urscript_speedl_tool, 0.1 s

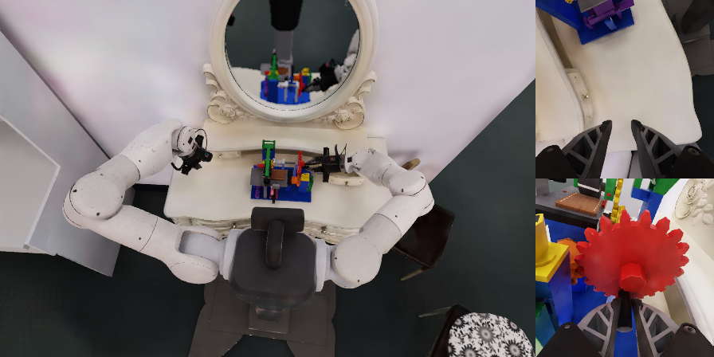R 173 1159 667, -86 48 17, 6 -25 97, 14. L -245 1011 601, 11 98 18, -34 21 -92, 21. Camera 1242, 1 88 47, 100 -1 0

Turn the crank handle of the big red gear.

speedl(in_tool([0.001, 0.019, -0.001, 0.00, 0.00, 0.00]), a=5) # right
rq_move(218) # right
speedl(in_tool([0.000, 0.000, 0.000, 0.00, 0.00, 0.00]), a=5) # left
rq_move(188) # left
